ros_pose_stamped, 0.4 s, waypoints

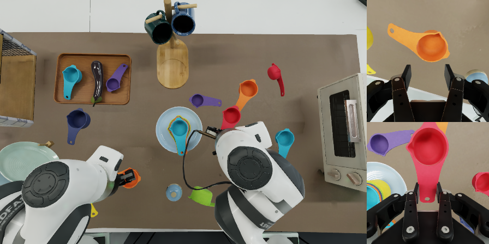R 491 -145 117, 22 -9 -97, -38 -92 0, 34. L 330 201 116, -20 -3 -98, 36 -93 -5, 55. Camera 461 -5 753, 11 0 -99, 0 -100 0
right_pose: {position: {x: 0.4914, y: -0.1452, z: 0.1174}, orientation: {x: 0.974, y: -0.193, z: 0.116, w: 0.026}}
right_gripper: {position: 0.0335}
left_pose: {position: {x: 0.3304, y: 0.2014, z: 0.1163}, orientation: {x: -0.977, y: -0.186, z: 0.101, w: 0.005}}
left_gripper: {position: 0.0553}

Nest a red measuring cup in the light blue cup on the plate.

right_pose: {position: {x: 0.4643, y: -0.0334, z: 0.1241}, orientation: {x: 0.997, y: -0.022, z: 0.079, w: -0.001}}
right_gripper: {position: 0.0003}
left_pose: {position: {x: 0.2548, y: 0.3005, z: 0.1142}, orientation: {x: -0.951, y: -0.248, z: 0.177, w: -0.046}}
left_gripper: {position: 0.0548}
